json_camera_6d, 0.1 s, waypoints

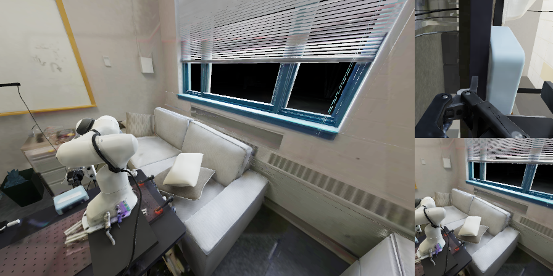R -794 307 773, 65 33 -69, 2 -91 -41, 75. Camera 996, 4 -90 -44
{"arm": {"position": [-0.794, 0.307, 0.773], "rotation": [0.763, -0.251, 0.596, 0.025, -0.910, -0.414], "gripper": 0.075}}

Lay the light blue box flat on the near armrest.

{"arm": {"position": [-0.783, 0.319, 0.757], "rotation": [0.723, -0.277, 0.633, 0.041, -0.898, -0.439], "gripper": 0.075}}
